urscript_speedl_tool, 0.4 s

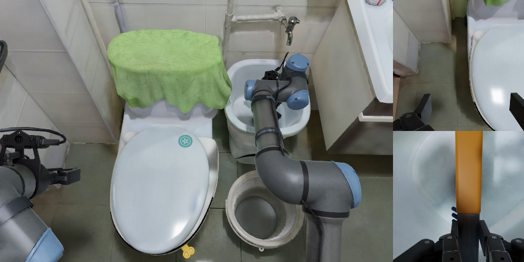R 336 1155 721, -9 100 -2, 70 8 71, 26. L -341 706 265, -2 88 48, 100 3 -1, 87. Camera 1523, 0 88 47, 100 0 0

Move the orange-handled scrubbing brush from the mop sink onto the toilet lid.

speedl(in_tool([-0.029, -0.104, -0.256, -0.12, 0.14, 0.37]), a=5) # right
rq_move(254) # right
speedl(in_tool([0.000, 0.000, 0.000, 0.00, 0.00, 0.00]), a=5) # left
rq_move(0) # left
